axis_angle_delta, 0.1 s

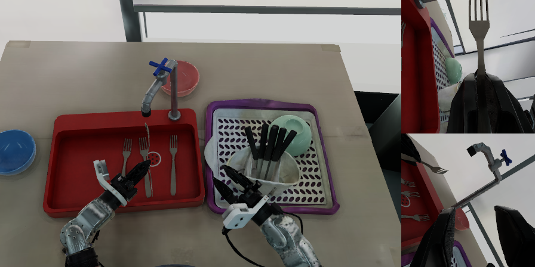R 326 -90 205, 72 69 7, 33 -42 84, 38. L 388 81 138, 76 -65 5, -17 -12 98, 9. Camera 12 2 885, 52 -6 -85, -3 -100 6

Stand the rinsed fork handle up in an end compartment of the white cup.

right position: -0.5 2.1 -1.5; rotation: -0.46 -0.79 0.40 11.2; gripper: 3.8
left position: -0.1 -0.8 1.0; rotation: -0.71 -0.69 -0.15 3.4; gripper: 0.0
